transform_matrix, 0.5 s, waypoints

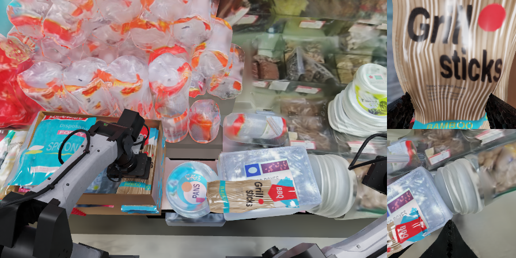R 198 -436 1013, 49 -10 -87, -41 -90 -12, 0. L 256 150 819, -1 -4 -100, -5 -100 4, 71. Camera -8 -20 1587, 48 -1 -88, 1 -100 1
right matrix: 0.773 -0.409 0.485 0.198 -0.415 -0.904 -0.102 -0.436 0.481 -0.122 -0.868 1.013; gripper: 0.000
left matrix: 0.999 -0.051 -0.011 0.256 -0.052 -0.998 -0.036 0.150 -0.009 0.036 -0.999 0.819; gripper: 0.071

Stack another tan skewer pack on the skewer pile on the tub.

left matrix: 0.999 -0.051 -0.011 0.255 -0.052 -0.998 -0.038 0.151 -0.009 0.038 -0.999 0.860; gripper: 0.063
